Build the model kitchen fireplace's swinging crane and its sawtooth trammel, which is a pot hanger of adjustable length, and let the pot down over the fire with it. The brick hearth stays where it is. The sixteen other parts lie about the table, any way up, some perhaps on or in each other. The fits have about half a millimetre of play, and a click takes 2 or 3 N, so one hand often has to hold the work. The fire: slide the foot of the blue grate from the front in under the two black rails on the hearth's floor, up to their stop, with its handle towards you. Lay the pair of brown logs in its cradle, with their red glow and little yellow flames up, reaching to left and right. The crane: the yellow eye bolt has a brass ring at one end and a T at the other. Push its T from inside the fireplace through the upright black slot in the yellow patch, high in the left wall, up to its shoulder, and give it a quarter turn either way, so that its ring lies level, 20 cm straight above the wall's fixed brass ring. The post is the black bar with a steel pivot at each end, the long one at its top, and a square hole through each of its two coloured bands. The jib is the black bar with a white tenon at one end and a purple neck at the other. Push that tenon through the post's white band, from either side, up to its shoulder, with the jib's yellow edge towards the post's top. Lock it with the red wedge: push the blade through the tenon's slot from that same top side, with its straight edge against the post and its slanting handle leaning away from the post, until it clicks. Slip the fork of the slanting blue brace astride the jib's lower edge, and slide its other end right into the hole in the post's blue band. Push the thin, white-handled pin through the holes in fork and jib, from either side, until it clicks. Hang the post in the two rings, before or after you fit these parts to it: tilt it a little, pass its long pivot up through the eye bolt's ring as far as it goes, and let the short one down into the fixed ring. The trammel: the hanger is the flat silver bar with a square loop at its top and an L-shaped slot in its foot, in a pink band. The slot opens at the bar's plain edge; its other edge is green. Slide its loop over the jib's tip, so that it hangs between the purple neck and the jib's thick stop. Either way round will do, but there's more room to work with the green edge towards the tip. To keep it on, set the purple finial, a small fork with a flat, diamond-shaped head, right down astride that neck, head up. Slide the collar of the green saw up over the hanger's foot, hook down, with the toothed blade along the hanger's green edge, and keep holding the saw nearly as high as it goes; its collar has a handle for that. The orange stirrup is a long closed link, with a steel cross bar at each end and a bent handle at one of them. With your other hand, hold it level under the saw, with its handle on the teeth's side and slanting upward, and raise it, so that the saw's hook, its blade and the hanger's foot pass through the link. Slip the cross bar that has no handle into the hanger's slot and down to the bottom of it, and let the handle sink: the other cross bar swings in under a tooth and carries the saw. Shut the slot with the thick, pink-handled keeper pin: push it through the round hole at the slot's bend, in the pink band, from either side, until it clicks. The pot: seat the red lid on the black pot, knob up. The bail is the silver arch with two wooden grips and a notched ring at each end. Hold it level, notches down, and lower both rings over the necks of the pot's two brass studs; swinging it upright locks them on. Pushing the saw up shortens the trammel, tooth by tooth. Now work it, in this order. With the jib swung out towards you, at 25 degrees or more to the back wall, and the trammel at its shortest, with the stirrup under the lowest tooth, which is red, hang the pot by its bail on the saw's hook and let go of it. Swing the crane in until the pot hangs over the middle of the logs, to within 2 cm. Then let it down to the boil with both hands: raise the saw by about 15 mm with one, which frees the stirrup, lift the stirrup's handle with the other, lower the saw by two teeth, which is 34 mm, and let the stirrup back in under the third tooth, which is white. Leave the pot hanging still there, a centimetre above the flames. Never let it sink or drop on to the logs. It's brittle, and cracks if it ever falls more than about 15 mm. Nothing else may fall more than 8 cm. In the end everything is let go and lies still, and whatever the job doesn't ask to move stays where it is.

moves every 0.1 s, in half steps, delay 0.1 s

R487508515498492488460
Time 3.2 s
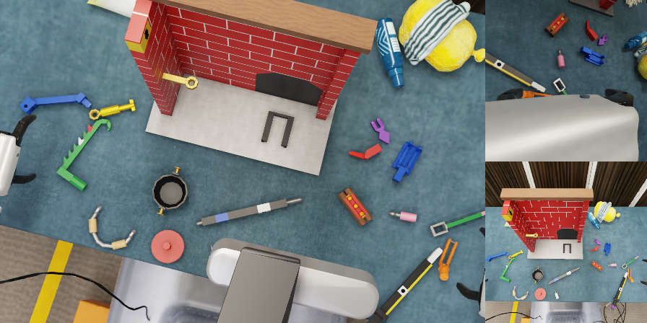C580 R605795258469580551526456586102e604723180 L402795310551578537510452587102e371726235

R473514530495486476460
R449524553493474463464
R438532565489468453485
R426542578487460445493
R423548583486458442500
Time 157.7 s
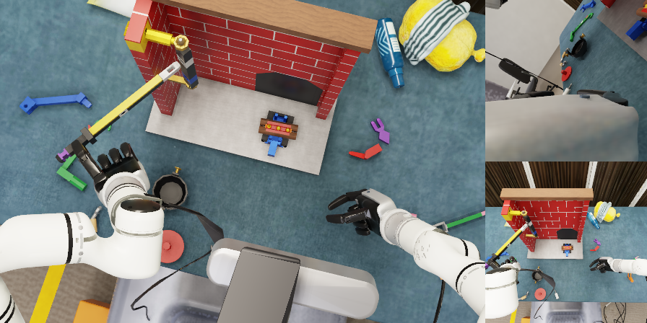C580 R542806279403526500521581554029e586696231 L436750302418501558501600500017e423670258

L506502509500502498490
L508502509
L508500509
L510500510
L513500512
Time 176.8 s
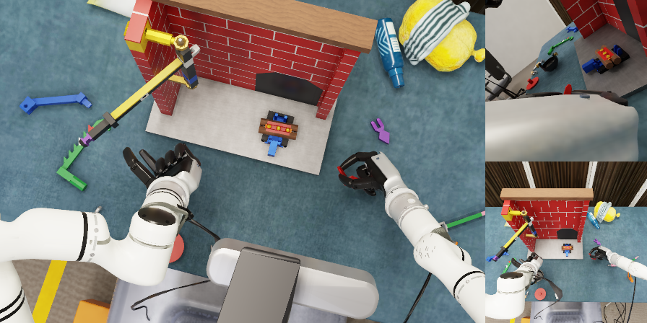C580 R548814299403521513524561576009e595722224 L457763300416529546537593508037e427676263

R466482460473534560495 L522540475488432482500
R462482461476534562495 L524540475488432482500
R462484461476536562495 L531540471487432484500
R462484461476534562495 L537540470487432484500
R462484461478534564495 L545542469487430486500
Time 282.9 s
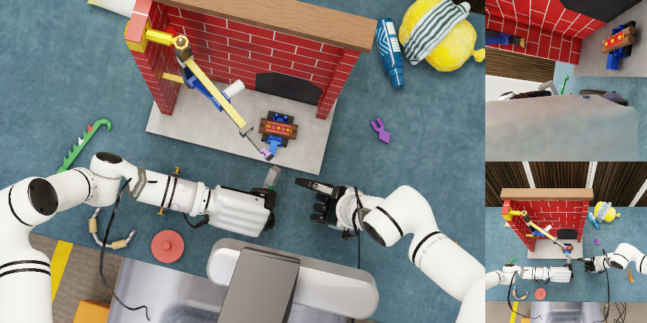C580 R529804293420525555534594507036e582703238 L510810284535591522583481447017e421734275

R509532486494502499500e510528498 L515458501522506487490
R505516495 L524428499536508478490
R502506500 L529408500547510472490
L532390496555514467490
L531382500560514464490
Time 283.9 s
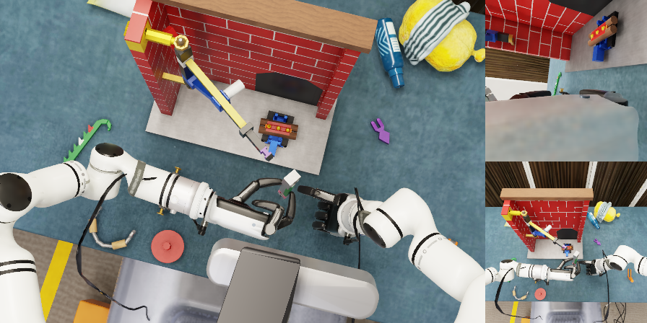C580 R530809291421527554534594503036e583707238 L519769288572531562566498425017e415727275

L481484526507502496490
L488498513
L495500503
hold
hold
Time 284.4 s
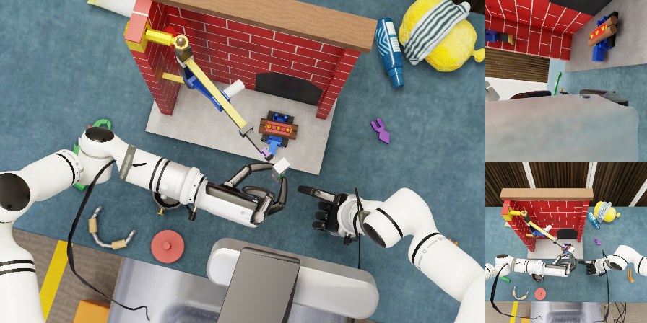C580 R531809291421527554534594503036e583708238 L516766292573525563565501424017e415726275

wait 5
L494500501498502500490
L491500504498504498490
L491498508
L493500505
L493500507
L494502509
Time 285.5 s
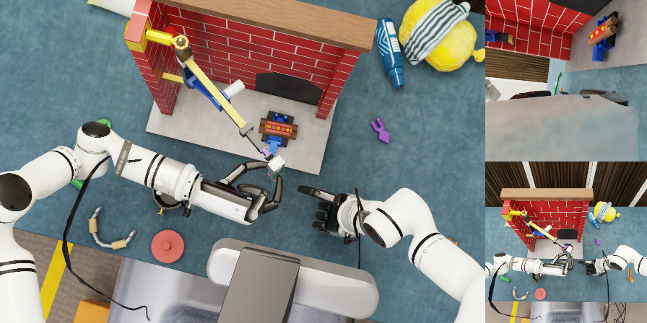C580 R531809291421527554534594503036e583708238 L514765293575525561564500423017e415727275

L494502509
L491502508
L492500510
L494502509
L494502509
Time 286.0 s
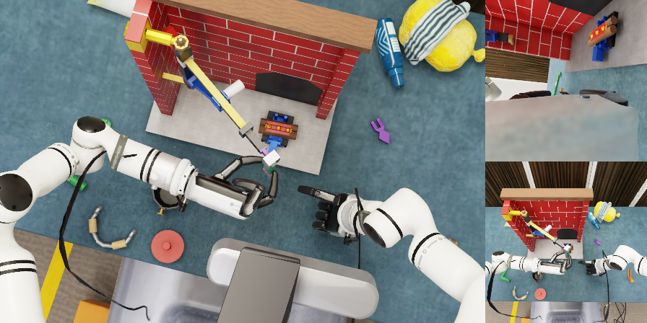C580 R531809291421527554534594503036e583708238 L513765295575525561564500423017e415727275

L492502510
L492500510
L492500510
L492502510
L494502509
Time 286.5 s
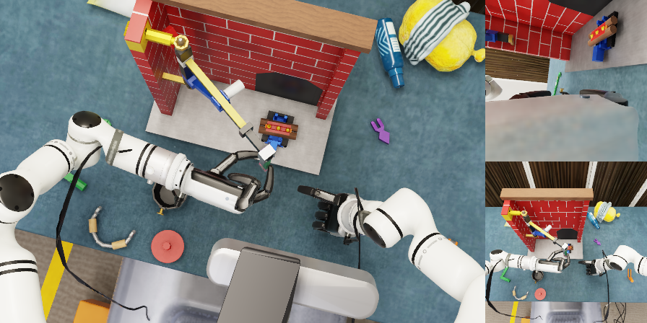C580 R531809291421527554534594503036e583708238 L511765297575525561563500423017e416728275

L492502510
L492500512
L492500512
L492500510
L492500510
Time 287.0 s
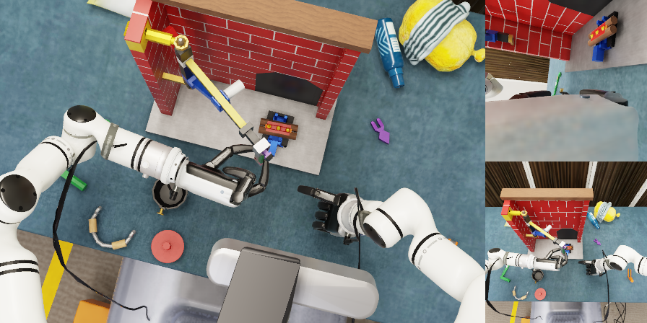C580 R531809291421527554534594503036e583708238 L509765300575525561564500423017e416729275

L494502509
L494502509
L492500510
L492500510
L493504507
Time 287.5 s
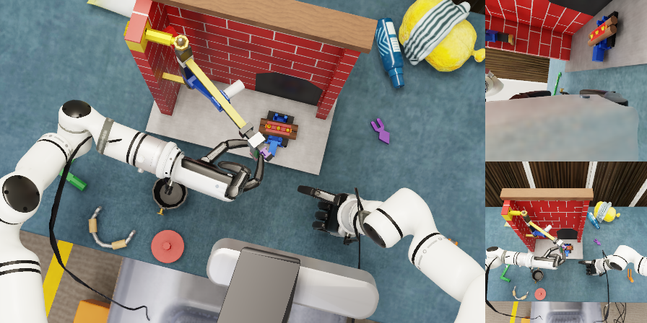C580 R531809291421527554534594503036e583708238 L507765302575525561564500423017e417731275

L495508505
L498508502
L500504502
hold
hold
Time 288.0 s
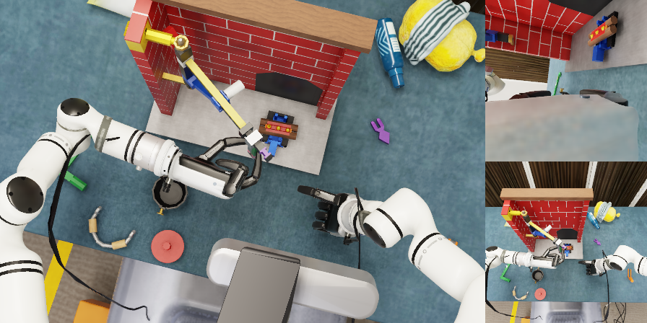C580 R531809291421527554534594503036e583708238 L506766303575525561564500423017e418732275

hold
hold
L500502500498500500514
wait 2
L500500500500500500494
L500500500500500500493
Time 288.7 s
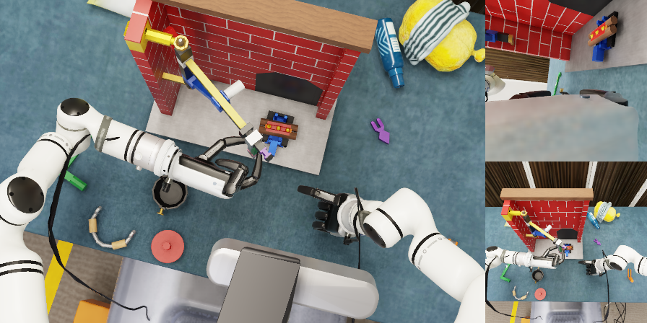C580 R531809291421527554534594503036e583708238 L506767303575526561563499423020e418732275

hold
hold
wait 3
L500498500500500500511
L498498498500500500511
L498498498500500500514
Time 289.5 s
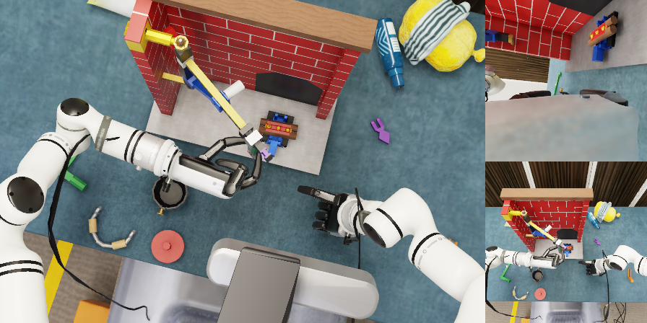C580 R531809291421527554534594503036e583707238 L506766303575526561563499423019e417732275

L496500499500500500513
R517502503502492491508 L486498491500500500508
R536504505507484482508 L476494482
R562510516510476469506 L471492479
R578512523513468461500 L471494479
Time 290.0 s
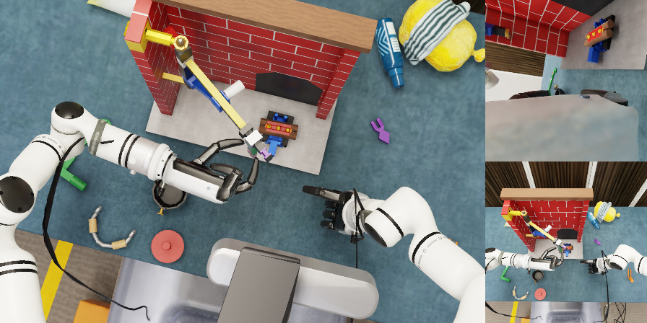C580 R535810291419533549542591509039e582707239 L503765301575525561563499422029e414730275

R592514533515460452500 L476496482
R600516539518456445500 L481496485
R599518546518454445500 L488498492
R591520545516454446500e484518513 L493502497
R584518551518454447500e487526515
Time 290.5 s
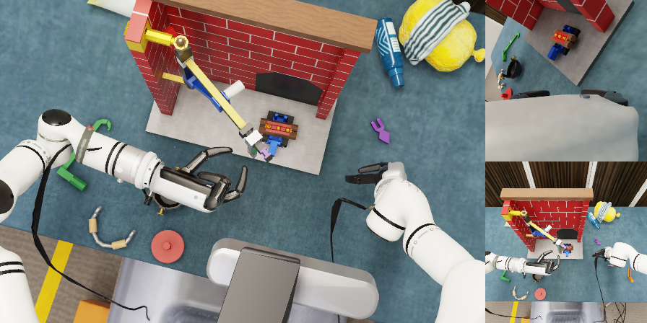C580 R559814300426563526567562541040e577705242 L499764297575526561563499423029e409726274

R577518550516454448500
R569520549516454446500
R558520554516454446500
R542526547513458453500
R533528544512464457500
